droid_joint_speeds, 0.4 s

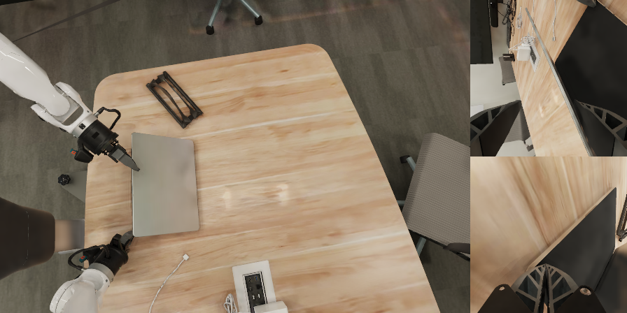R joints 8 -61 -74 -129 1 33 -25, 243 -27 22, 32 61 -72, 33 64 69, 0. L joints -89 -20 138 -138 23 1 19, 308 162 174, 59 -65 -48, -34 35 -87, 62. Camera 566 -44 971, 4 24 -97, 99 -14 1

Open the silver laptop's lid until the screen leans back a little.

[0.00, 0.00, 0.00, 0.00, 0.00, 0.00, 0.00, 1.00, -0.16, 0.15, -0.55, 0.18, -0.43, -0.29, -0.53, 0.26]
